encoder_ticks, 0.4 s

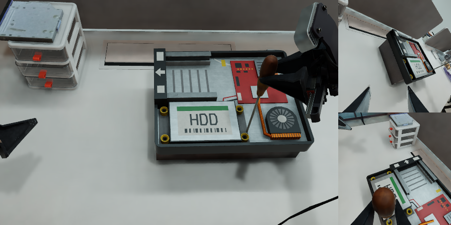R joints -2 83 86 -56 -55 -50, 341 -172 305, 36 80 -48, 92 -39 2, 23. L joints 16 53 34 -8 54 -21, 297 240 213, 71 -64 -29, -31 -65 69, 44. Camera -11 -3 701, 57 -1 -82, 0 -100 2
2029,2993,3028,1409,1428,1474,23,2226,2653,2434,1953,2667,1805,44

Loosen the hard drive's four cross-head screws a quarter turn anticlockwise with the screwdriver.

2216,2789,2826,1695,1869,1945,0,2226,2653,2434,1953,2667,1805,44
